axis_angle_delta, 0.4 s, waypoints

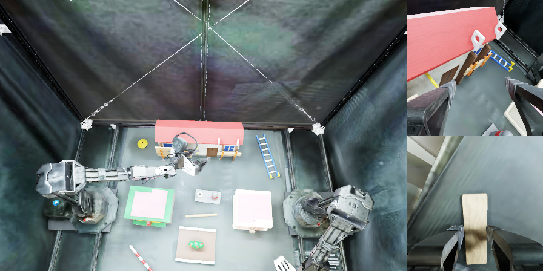R -247 -341 13, 3 3 -100, 85 52 4, 25. L 190 -3 212, 51 -77 -39, -65 -64 40, 64. Camera -216 4 1238, 43 -1 -90, 2 -100 2

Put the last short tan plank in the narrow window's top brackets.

right position: 0.5 -0.2 2.1; rotation: -0.57 -0.64 -0.52 1.0; gripper: 1.9
left position: -3.5 -0.9 0.7; rotation: -0.53 0.75 0.40 10.7; gripper: 5.2
